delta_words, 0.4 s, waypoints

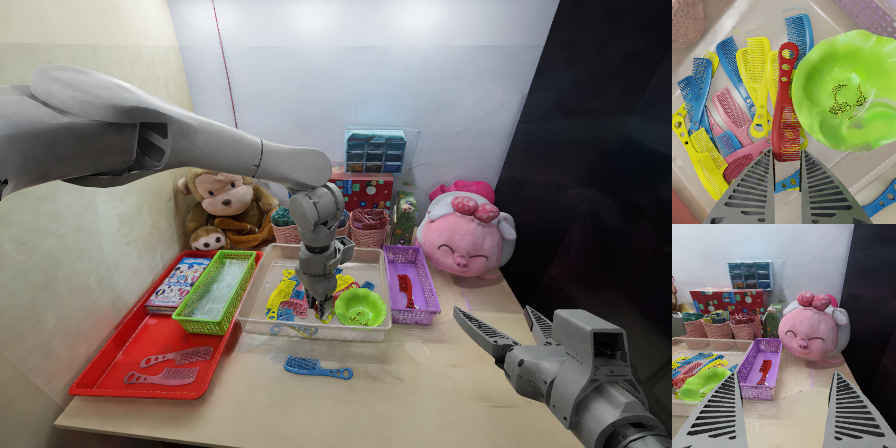R 284 403 328, 0 35 94, 100 0 0, 119. L -49 565 474, -5 99 14, 66 14 -74, 34. Base. Camera 608, 0 54 84, 100 0 0

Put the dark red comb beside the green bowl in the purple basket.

R right 0 L left 19 up 60 away 11 ccw 9 close 5
